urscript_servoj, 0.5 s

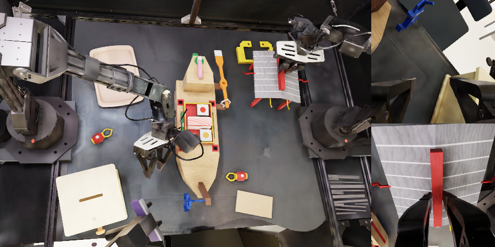R joints -43 -15 35 1 68 53, 171 -270 138, 1 2 -100, -10 -100 -2, 14. L joints 3 8 31 -55 69 72, -143 144 112, -77 0 -63, -49 63 60, 44. Camera -255 197 861, 31 -18 -93, -4 -98 18
servoj([-0.7573, -0.2678, 0.6188, 0.0201, 1.1954, 0.9271]) # right
rq_move(187) # right
servoj([0.0528, 0.1391, 0.5454, -0.9645, 1.1961, 1.2579]) # left
rq_move(42) # left

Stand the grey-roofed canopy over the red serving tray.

servoj([-0.7567, -0.2612, 0.6268, 0.0147, 1.1996, 0.9296]) # right
rq_move(255) # right
servoj([0.0904, 0.1091, 0.5892, -0.7581, 1.2344, 0.8436]) # left
rq_move(39) # left
